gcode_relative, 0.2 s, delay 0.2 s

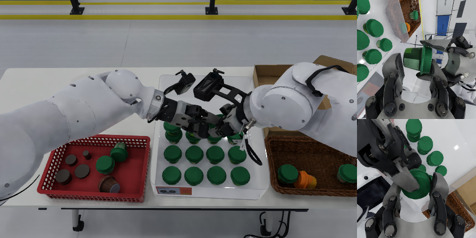R 510 -72 241, 33 41 -85, 78 -62 0, 61. L 512 -60 234, -10 -92 -38, -17 -36 92, 52. Camera 153 18 773, 57 2 -82, 1 -100 -2

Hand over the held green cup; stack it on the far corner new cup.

T1 G91 G1 X0.7 Y-1.0 Z-0.4 A0.0 B0.0 C0.0 S52.3
T2 G91 G1 X-0.1 Y-0.4 Z0.2 A0.0 B0.0 C0.0 S65.6
